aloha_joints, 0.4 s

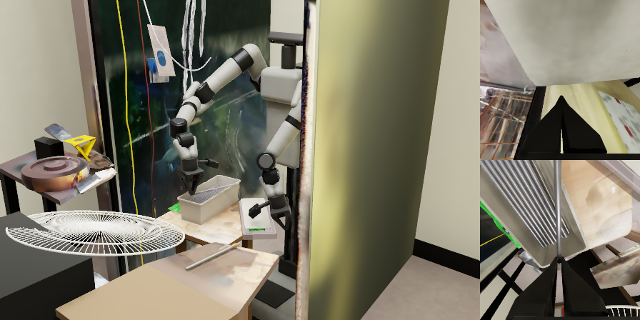R joints -53 15 -51 -64 -39 -39 -80, 510 -35 122, -4 1 -100, 32 95 0, 6. L joints -74 27 -112 -65 65 50 -25, 363 284 29, -21 20 -96, -78 -63 4, 0. Camera 1645 1198 853, -71 -62 -34, -66 75 0
[-1.288, 0.463, -1.956, -1.140, 1.143, 0.869, -0.429, 0.00, -0.925, 0.256, -0.890, -1.115, -0.689, -0.673, -1.390, 0.07]

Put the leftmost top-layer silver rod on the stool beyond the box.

[-1.263, 0.406, -1.941, -1.080, 1.104, 0.859, -0.454, 0.00, -0.923, 0.333, -0.916, -1.188, -0.592, -0.354, -1.400, 0.00]
